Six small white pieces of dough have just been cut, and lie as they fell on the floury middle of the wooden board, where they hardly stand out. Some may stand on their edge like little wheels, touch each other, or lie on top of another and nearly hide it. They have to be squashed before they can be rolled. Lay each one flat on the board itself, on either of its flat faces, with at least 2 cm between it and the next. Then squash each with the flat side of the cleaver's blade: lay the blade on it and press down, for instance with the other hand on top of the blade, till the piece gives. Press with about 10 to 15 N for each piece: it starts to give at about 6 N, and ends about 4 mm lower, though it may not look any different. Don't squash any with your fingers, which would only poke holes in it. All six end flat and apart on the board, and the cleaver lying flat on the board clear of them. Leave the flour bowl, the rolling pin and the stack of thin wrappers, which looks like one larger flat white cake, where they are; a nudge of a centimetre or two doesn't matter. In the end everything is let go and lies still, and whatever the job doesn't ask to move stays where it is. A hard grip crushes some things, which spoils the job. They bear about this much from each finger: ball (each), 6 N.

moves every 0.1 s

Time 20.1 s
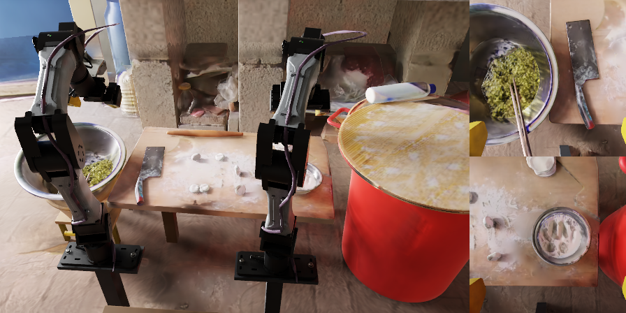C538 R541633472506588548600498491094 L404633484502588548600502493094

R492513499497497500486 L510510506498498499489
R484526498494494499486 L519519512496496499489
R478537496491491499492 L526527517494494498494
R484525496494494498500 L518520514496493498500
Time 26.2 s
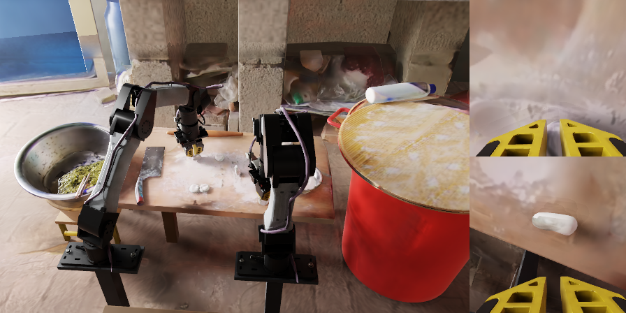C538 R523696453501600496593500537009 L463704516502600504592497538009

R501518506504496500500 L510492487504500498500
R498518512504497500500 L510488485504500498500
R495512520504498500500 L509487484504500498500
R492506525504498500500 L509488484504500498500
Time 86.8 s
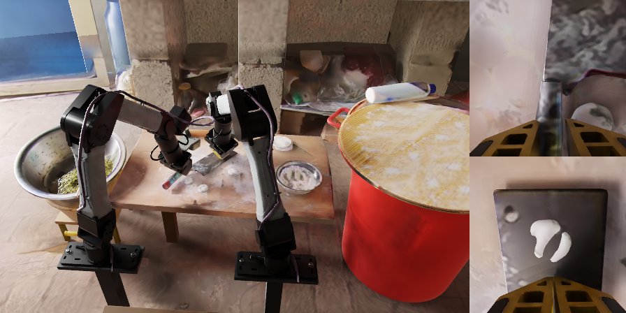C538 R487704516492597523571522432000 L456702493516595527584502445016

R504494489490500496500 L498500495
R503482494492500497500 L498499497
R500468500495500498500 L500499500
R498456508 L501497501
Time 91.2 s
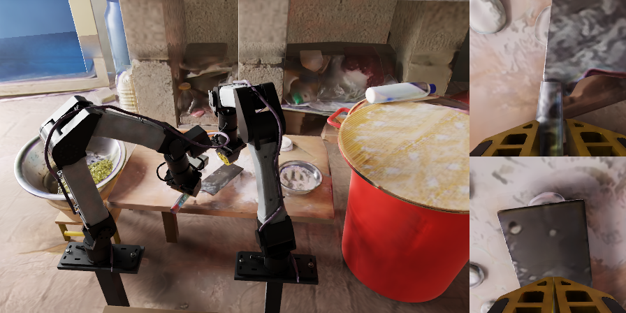C538 R494693492500600499572499430000 L465696462510596527590503456016

L501497501
L500497501
L500497500
L500497500
L500497500
L500497500
L500498500
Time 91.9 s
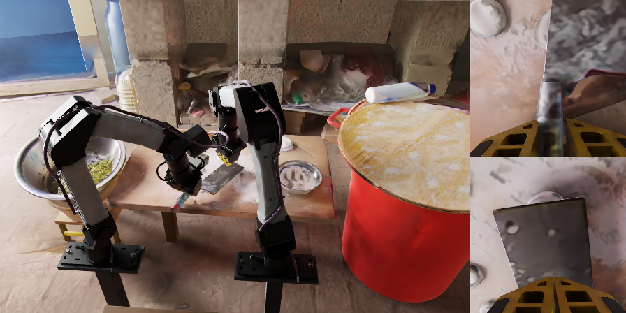C538 R494693491500600499572499430000 L465695462511596527590502456016

hold
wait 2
R503501505 L503500505
R506501510 L506500509
R505506509 L506507509
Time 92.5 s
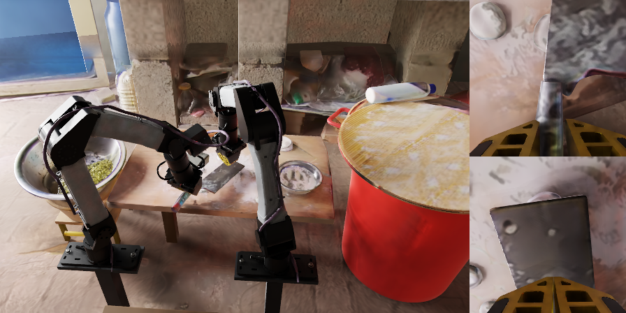C538 R494693491500600499571499430000 L466695463512595528590502456016

R504512509 L505515506
R502518508 L502523503
R500524507 L500527502
R501526505 L498524500
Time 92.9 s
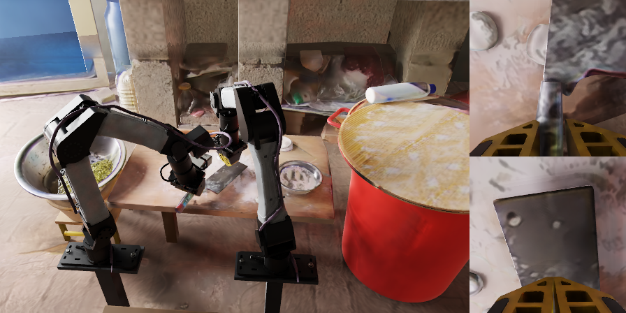C538 R495695492500600499571499430000 L467698464513595529589502455016

R501525505 L497519500498500502490
R501525506 L497513500
R501527506 L498511500
R501530505 L497511499
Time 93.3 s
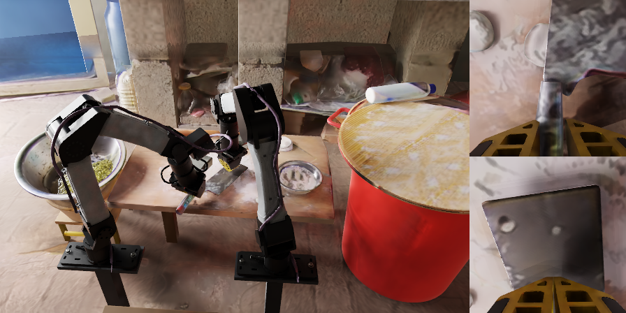C538 R495700492500600499571499430000 L468699464513595529589501455016

R501529505 L496512499498500502490
R501524506 L495510498497500502490
R502522503 L496507499
R502522500 L496505498
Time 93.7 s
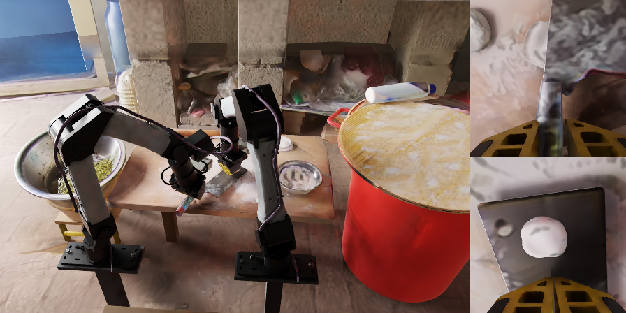C538 R495704492500600500571500430000 L468701464512595528589502454016

R503522498 L497503498
R504522496 L497501498
R505524494 L497501498
R505526492497499499500 L497500497
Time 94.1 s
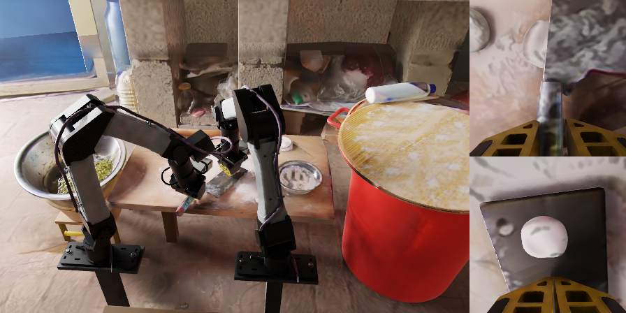C538 R495704492499600503571503430000 L467701464513595528589502454016

R505526492496499498500 L497500498
R505526492495499498500 L497500498
R505526492495499498500 L497500498
R505526492494499498500 L497500498
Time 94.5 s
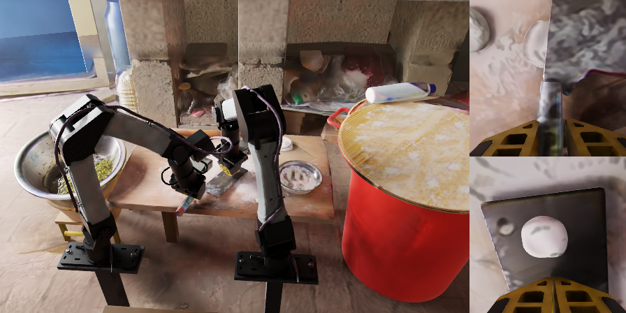C538 R495704492498600504571504430000 L467701464513595528589501454016

R505526492494499498500 L497500498
R505526492494499498500 L498500498
R505526492494499498500 L499500498
R505526492494499498500
R505526492494499498500
R505526492494499498500
R505526492494499498500
R505526492494499498500
R505526492494499498500
R505526492494499498500
R505526492494499498500
R505526492494499498500
R505526492494499498500
R505526492494499498500
R505526492494499498500
R505526492494499498500
R505526492494499498500
R505526492494499498500
R504511494494499498500
R504496497494499498500
R503482499494499498500
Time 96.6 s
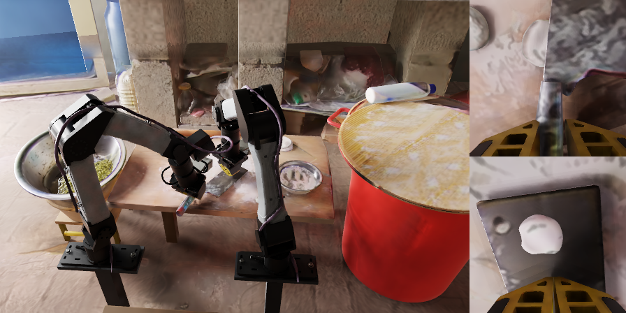C538 R495703491499600502571502430000 L468701464513595527589501455016

R501469503495499498500 L498499500
R500460507 L498497500
R500458506 L498494501
R502452501497499499500 L498482500
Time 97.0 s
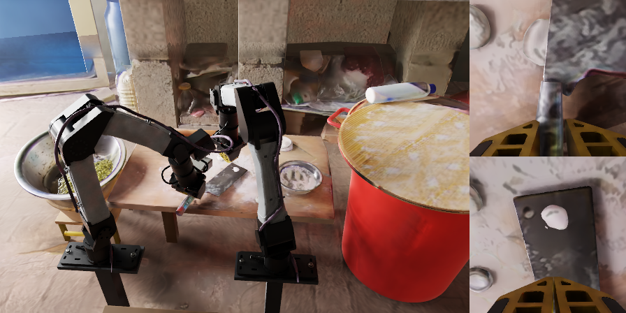C538 R494690494499600501571502430000 L467700464512596526590501456016

R503445498497499499500 L499471501
R504460496497499499500 L500461502
R504478494497499499500 L504454505504502498490
R505492493496499498500 L500463513506500496490
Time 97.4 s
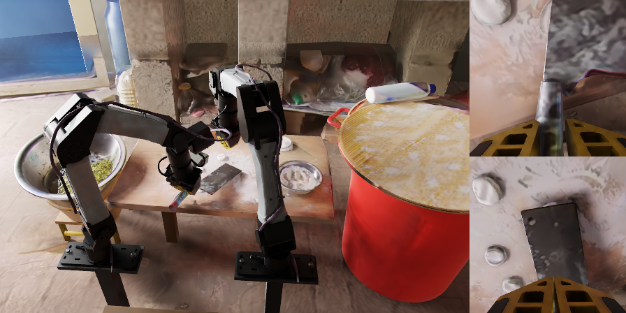C538 R494679494500600500571500430000 L463693461505598521590505457016

R504493496 L496474521508498494490
R502491501 L486485529509495493490
R501490504 L479490534509493493490
R501491505 L478493534510494493490
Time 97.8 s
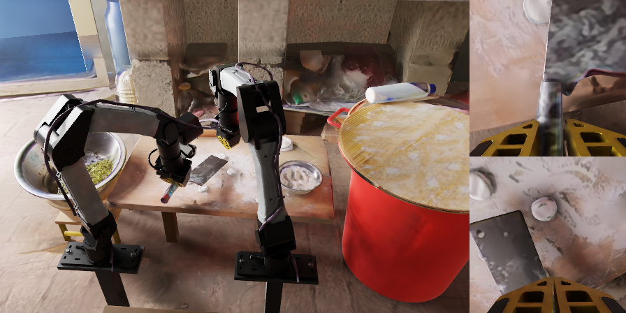C538 R495678493500600498571498430000 L456690465502598521594505466016

R500492502502498499500 L478494534510495493490
R499492499504497498500 L479494536511496493490
R499491498505497497500 L482494537512496493490
R498490493508495496500 L482494539512496492490
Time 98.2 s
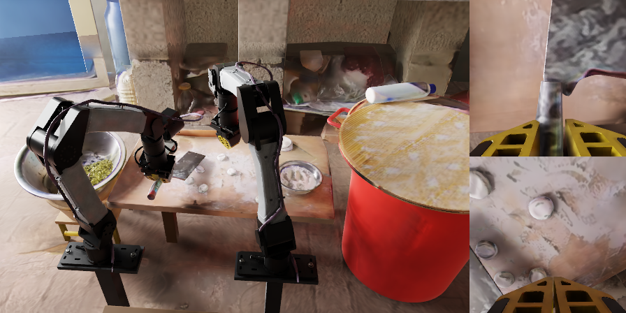C538 R495676491502600499572497431000 L442691471497598521598507482016

R496489490510493494500 L482493540513497492490
R495490489511493494500 L482493541513497493490
R495490491513492493500 L481493542514497493490
R495491493514493493500 L481493542514498494490
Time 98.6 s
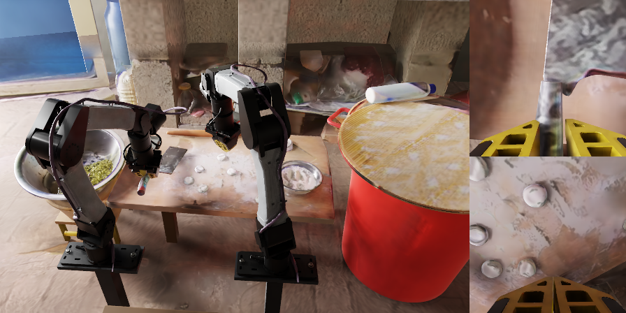C538 R493674484508599506578498437000 L431692477496598522600506494016

R496492494514494492500 L482494542514498494490
R497493500512496494500 L490495536513501495490
R497493499513496494500 L498502533512503495490
R498493497513495493500 L503507530512505496490
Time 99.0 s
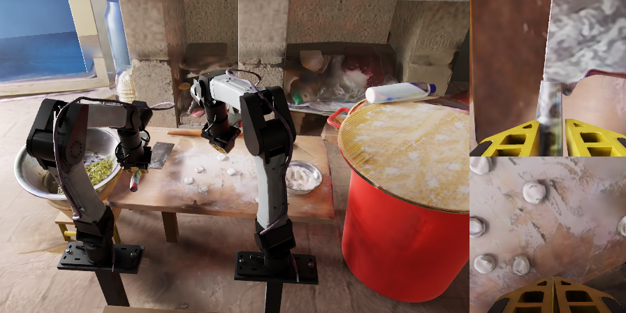C538 R492673480514598516582498442000 L424692481495597523600505501016

R496492494513495493500 L503510530512505496490
R496491499511496495500 L504506528512505496490
R498492502510498496500 L507503528513505496490
R499494503509498496500 L509501528513506496490
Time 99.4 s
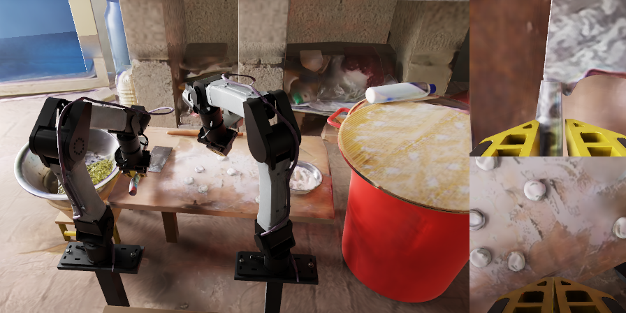C538 R490671477517596523584498446000 L422696481495597522600505502016

R498495500509498496500 L510502527513506496490
R497494500509497496500 L510503526512506496490
R498493500509498497500 L509503525512505496490
R498493501509498497500 L509503525512505496490
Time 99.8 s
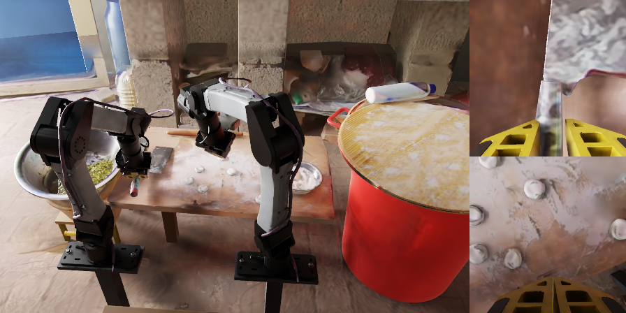C538 R490670474520593529587497450000 L423699482496597524600504502016

R498494502508499497500 L509503524511505497490
R499495504507499498500 L508501522510506497490
R499496506506500499500 L508500521510506497490
R500497507505501500500 L507499519509506497490
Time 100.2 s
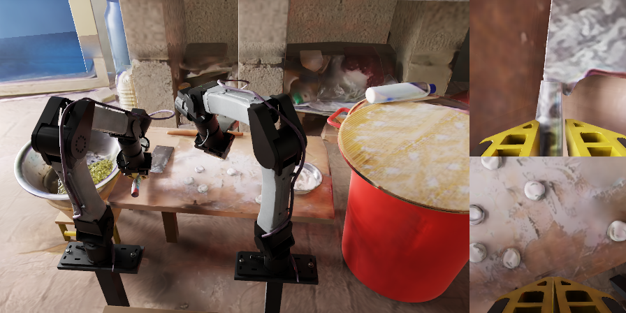C538 R490670473522592532587497451000 L423699483496597526600504502016

R499496507504501500500 L507499519509505497490
R499497507504501500500 L507498518509505497490
R499497507504500500500 L507498518509505497490
R499497506503500500500 L507498518508505498490
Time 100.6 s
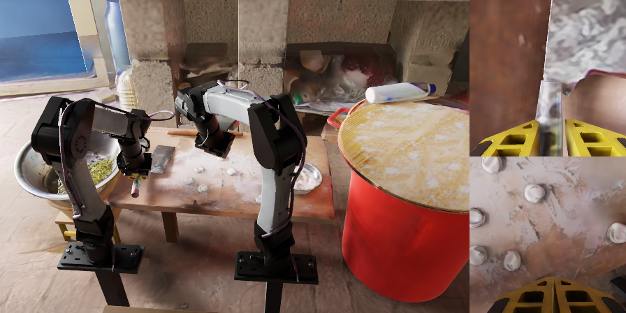C538 R490670473522592533587497451000 L423700484497596526600503501016

R499498504 L506496517508504498490
R499498502 L505495516507502498490
R499499501 L504495513507501498490
L503495511506500499490
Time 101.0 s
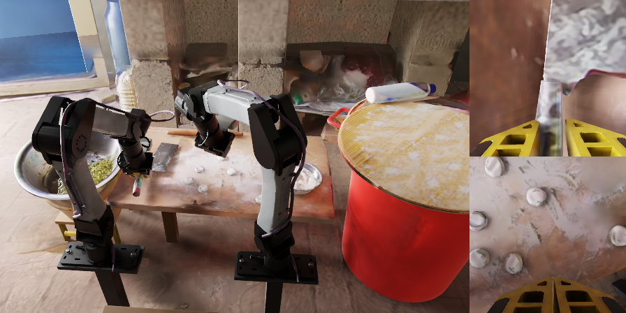C538 R490669474522591535587498450000 L424700486499595530600502497016

L502496509504499499490
L501496505
L500497503
L500498502
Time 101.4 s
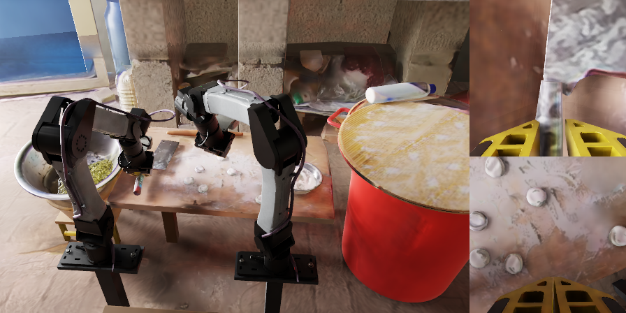C538 R490669474522591535587498450000 L425700487500595532600501497016

L500498502
L500498502
L500498502
L500498502
L500498502
L500498502
L500498502
